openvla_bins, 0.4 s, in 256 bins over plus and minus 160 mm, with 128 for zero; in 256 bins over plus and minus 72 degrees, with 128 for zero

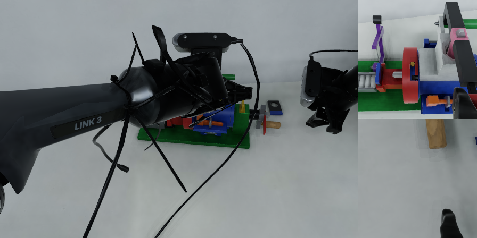R 298 -10 660, -21 41 89, 28 -85 45, 36. L 58 -48 560, 15 -6 99, 99 6 -14, 14. Camera 547, -5 -69 -72

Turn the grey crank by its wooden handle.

128 128 128 128 128 128 93 128 134 132 126 128 128 21
